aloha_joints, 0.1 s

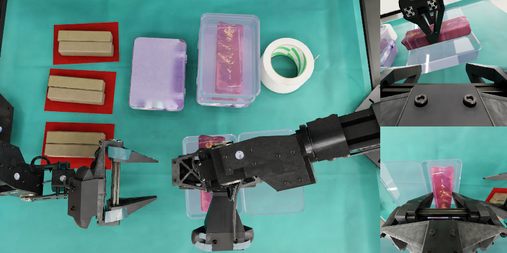R joints 12 20 6 -1 64 -78, -95 -50 72, 0 -1 -100, -3 100 -1, 54. L joints -31 16 56 -38 -55 26, -108 67 69, 4 -94 -33, -97 5 -24, 64. Camera -134 10 680, 21 -3 -98, 0 -100 3
[-0.544, 0.279, 0.974, -0.658, -0.968, 0.453, 0.99, 0.212, 0.357, 0.107, -0.009, 1.113, -1.367, 0.83]

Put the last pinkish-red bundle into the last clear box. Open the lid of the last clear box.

[-0.521, 0.298, 0.946, -0.668, -0.899, 0.390, 0.99, 0.214, 0.379, 0.131, -0.009, 1.064, -1.373, 0.61]
